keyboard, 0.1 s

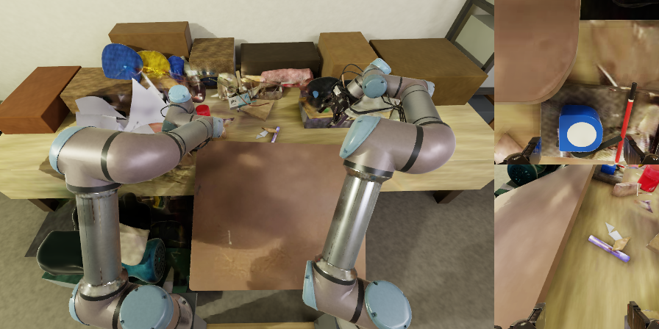R 334 761 875, -54 84 0, -22 -14 96, 88. L -265 838 875, 0 95 30, -100 0 0, 88. Camera 922, -2 78 63, 100 2 0

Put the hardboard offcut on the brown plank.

L> r1
